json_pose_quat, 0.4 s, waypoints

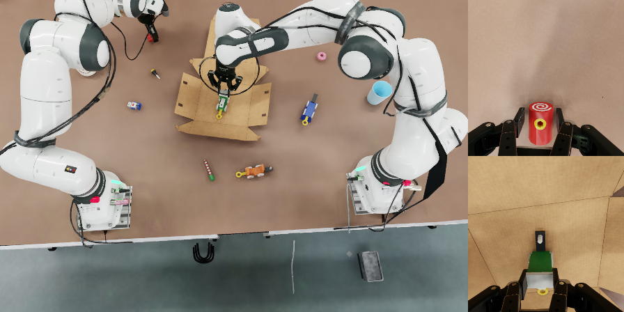R 366 37 62, -33 10 -94, -30 -96 0, 37. L 710 349 18, 0 0 -100, -92 -40 0, 48. Camera -255 16 1139, 31 0 -95, -6 -100 -1
{"right": {"position": [0.366, 0.037, 0.062], "rotation": [0.027, -0.973, 0.147, 0.174], "gripper": 0.037}, "left": {"position": [0.710, 0.349, 0.018], "rotation": [0.002, -0.837, 0.547, 0.001], "gripper": 0.048}}

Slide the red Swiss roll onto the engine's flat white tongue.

{"right": {"gripper": 0.000}, "left": {"position": [0.709, 0.348, 0.017], "rotation": [-0.001, -0.837, 0.548, 0.001], "gripper": 0.033}}
